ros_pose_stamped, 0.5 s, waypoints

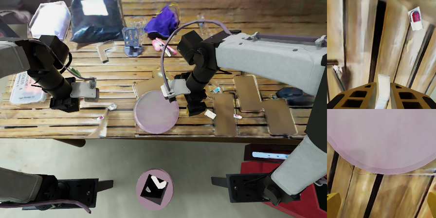R 289 -83 522, -11 25 -96, 96 28 -4, 88. L 277 293 525, -8 0 -100, -98 -15 8, 13. Camera 49 1 1037, 37 -2 -93, -3 -100 1
right_pose: {position: {x: 0.2891, y: -0.0830, z: 0.5217}, orientation: {x: -0.595, y: -0.792, z: -0.066, w: 0.119}}
right_gripper: {position: 0.0882}
left_pose: {position: {x: 0.2774, y: 0.2932, z: 0.5254}, orientation: {x: 0.759, y: -0.650, z: -0.032, w: 0.025}}
left_gripper: {position: 0.0132}

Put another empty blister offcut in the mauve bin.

right_pose: {position: {x: 0.3105, y: -0.0887, z: 0.5046}, orientation: {x: -0.536, y: -0.827, z: -0.087, w: 0.148}}
right_gripper: {position: 0.0937}
left_pose: {position: {x: 0.2909, y: 0.2928, z: 0.5466}, orientation: {x: 0.757, y: -0.653, z: -0.005, w: 0.002}}
left_gripper: {position: 0.0111}
